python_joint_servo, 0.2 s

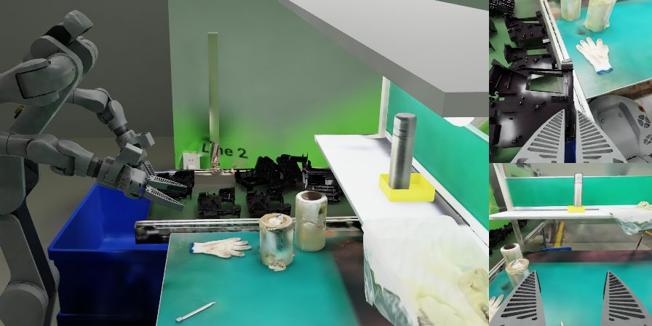R joints -128 4 8 -163 5 -17 7, 334 -261 362, 92 0 -38, -1 -100 -1, 119. L joints 125 20 -35 -147 -16 44 -27, 187 350 153, 47 -16 -87, -32 -95 0, 17. Camera 440 -1764 1007, 5 94 -34, 100 -5 0
right.servo_j([-2.241, 0.079, 0.141, -2.843, 0.088, -0.292, 0.118])
right.gripper.move(0.119)
left.servo_j([2.185, 0.344, -0.613, -2.562, -0.284, 0.774, -0.466])
left.gripper.move(0.017)

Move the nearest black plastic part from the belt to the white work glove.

left.servo_j([2.182, 0.344, -0.608, -2.574, -0.286, 0.790, -0.461])
left.gripper.move(0.000)
